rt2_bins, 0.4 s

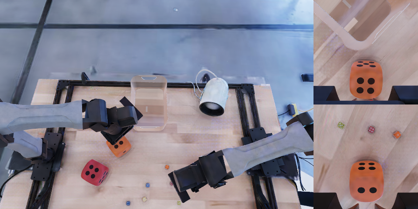R -79 -183 136, 0 0 -100, 90 44 0, 27. L 41 162 141, 11 -13 -98, -74 -67 0, 28. Camera -144 5 884, 40 -2 -91, -2 -100 1

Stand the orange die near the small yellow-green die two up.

0 122 143 96 127 128 128 162 128 128 128 128 128 128 159
